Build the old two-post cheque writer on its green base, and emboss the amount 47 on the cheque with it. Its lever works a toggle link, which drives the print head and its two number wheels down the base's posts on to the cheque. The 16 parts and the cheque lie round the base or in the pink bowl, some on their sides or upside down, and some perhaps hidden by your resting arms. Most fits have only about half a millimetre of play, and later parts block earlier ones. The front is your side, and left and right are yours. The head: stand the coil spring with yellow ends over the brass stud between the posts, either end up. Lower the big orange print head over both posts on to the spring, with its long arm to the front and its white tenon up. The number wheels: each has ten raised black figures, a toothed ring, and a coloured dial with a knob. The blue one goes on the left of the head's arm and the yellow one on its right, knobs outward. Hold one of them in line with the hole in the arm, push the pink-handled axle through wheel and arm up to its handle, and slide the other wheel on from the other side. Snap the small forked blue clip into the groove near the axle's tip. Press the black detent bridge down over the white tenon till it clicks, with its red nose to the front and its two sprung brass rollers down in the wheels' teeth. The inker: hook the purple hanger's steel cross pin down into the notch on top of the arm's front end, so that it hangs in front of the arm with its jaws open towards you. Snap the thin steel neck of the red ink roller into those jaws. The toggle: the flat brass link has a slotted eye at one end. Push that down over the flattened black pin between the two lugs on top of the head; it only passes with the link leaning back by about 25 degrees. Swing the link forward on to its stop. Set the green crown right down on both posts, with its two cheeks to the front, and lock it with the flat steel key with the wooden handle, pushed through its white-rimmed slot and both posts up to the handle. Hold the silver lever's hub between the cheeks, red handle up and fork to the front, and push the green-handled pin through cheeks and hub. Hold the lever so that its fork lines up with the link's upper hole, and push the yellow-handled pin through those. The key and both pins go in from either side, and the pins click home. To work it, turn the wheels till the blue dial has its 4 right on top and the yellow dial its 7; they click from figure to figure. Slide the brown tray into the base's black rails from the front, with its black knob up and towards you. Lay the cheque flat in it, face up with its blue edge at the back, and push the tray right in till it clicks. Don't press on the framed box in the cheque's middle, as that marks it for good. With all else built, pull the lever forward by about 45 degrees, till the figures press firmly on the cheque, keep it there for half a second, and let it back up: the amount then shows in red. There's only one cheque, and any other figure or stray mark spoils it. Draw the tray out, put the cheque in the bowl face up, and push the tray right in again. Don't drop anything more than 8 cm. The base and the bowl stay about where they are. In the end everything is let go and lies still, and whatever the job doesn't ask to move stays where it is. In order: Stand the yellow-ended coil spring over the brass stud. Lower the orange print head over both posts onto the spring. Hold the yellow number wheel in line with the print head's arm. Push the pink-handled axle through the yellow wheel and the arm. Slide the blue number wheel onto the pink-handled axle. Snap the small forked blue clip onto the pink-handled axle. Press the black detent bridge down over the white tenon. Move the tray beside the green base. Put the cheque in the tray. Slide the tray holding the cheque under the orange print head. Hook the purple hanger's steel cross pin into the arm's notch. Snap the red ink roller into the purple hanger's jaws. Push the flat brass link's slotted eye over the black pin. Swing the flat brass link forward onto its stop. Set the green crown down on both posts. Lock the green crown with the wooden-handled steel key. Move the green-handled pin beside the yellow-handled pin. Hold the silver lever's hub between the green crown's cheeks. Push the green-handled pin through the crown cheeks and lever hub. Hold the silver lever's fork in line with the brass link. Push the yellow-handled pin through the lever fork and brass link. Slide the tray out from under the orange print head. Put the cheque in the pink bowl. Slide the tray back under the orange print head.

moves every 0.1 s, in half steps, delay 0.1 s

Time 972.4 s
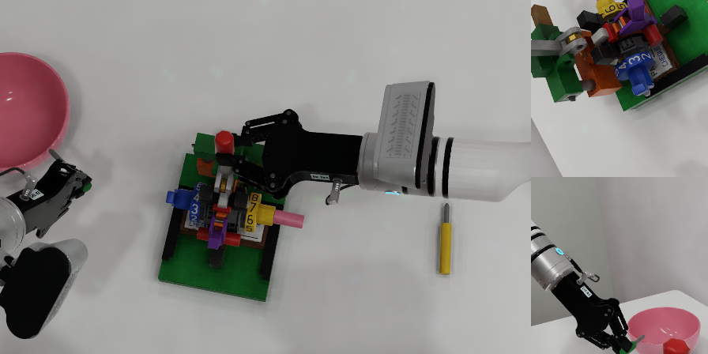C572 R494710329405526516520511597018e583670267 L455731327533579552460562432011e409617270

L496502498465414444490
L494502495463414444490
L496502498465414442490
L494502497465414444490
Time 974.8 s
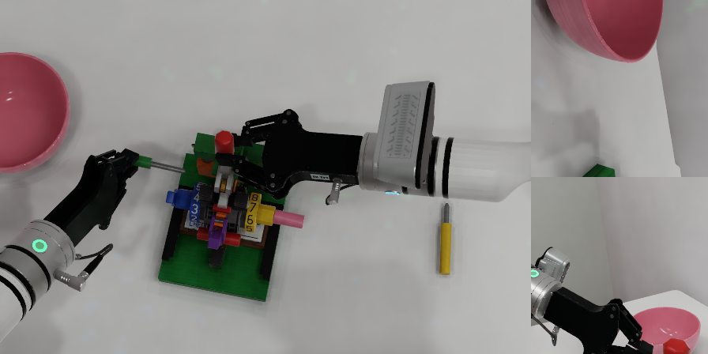C572 R494710329405526516520511597018e583670267 L470724332542552575514415551011e407661228

L516498502502498496490
L512500501
L512502501500498496490
L512500501502496496490
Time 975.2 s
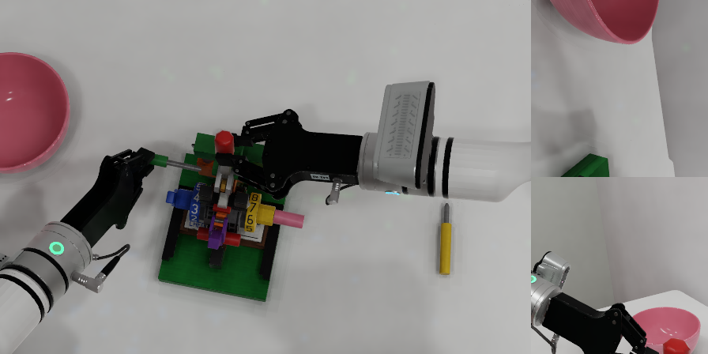C572 R494710329405526516520511597018e583670267 L474724332542550576512414550011e411664227

L512500501
L508500501
hold
hold
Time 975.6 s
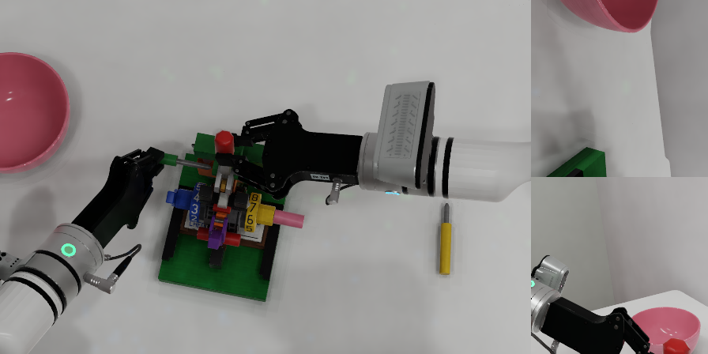C572 R494710329405526516520511597018e583670267 L477724332542548577510413549011e413666226

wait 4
R502500502500500502490
R502500504
hold
hold
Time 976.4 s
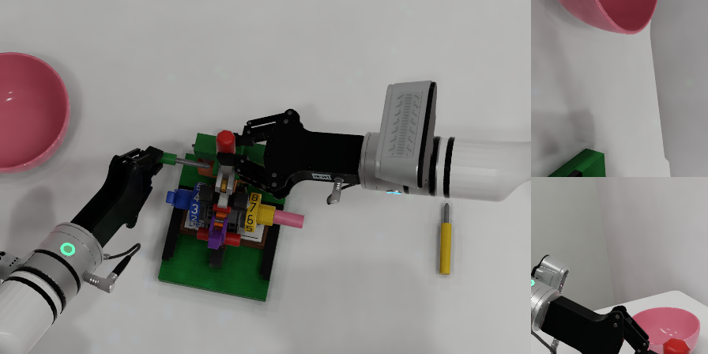C572 R494710329405525516520511597018e582670268 L476724333542548577510413549011e414666226

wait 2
L500500498
L500500498500498500490
L504502498
L508500499
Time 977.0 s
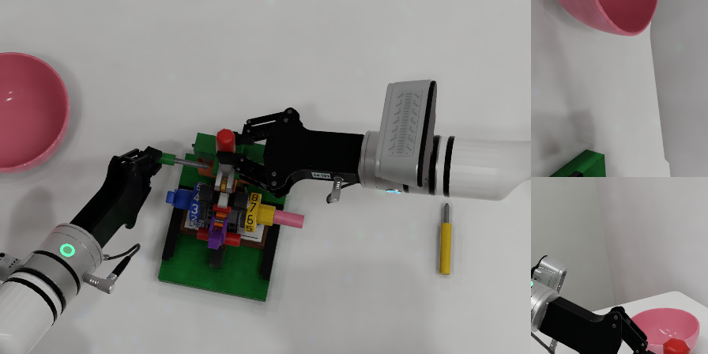C572 R494710329405525516520511597018e582670268 L476724332541548577510413549011e414667225

L510500499
L510500497
L512500497
L514500497
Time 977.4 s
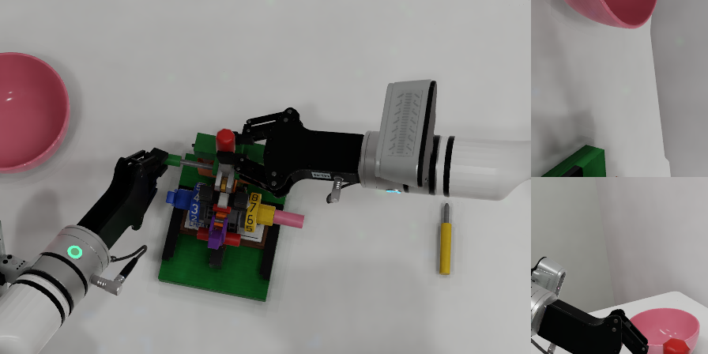C572 R494710329405525516520511597018e582670268 L478724332541548577510413549011e415668225

L516498498
L500500500
L500500500
hold
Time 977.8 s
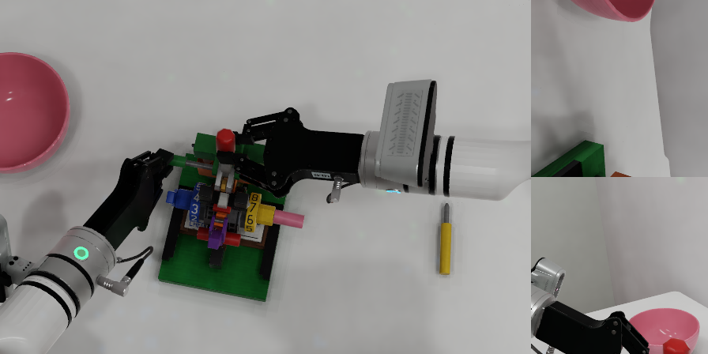C572 R494710329405525516520511597018e582670268 L479724332541548577509413549011e416669224

hold
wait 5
R500498500 L504500498
L506500499
R502500502 L506500499
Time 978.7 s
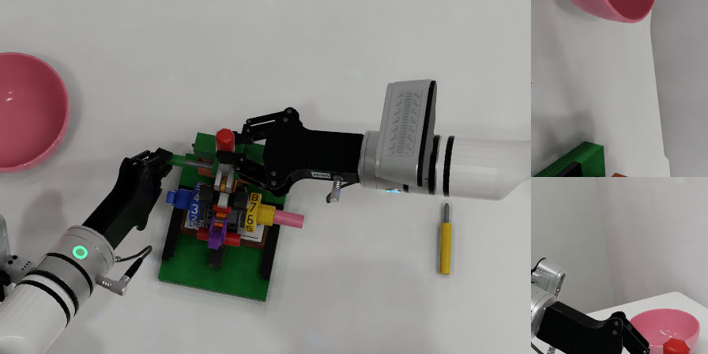C572 R494710329405525516519511597018e582670268 L479724332541548577509413549011e416669225

R502500504 L504500498
R502502502 L504500498
hold
R500502498 L504500498
